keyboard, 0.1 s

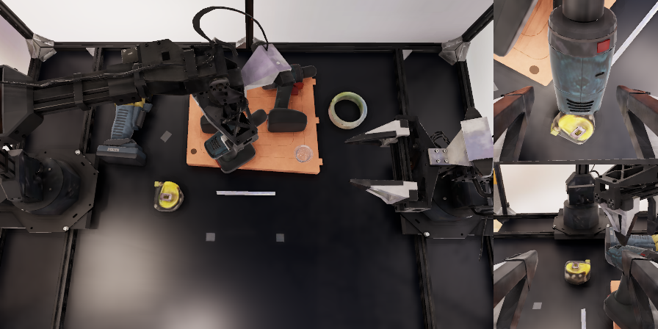R 168 511 147, -100 -3 1, 1 2 100, 60. L -46 603 246, 0 100 0, 55 0 -84, 60. Camera 819, -1 96 27, 100 1 0

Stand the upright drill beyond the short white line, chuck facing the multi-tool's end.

L> f12 w1
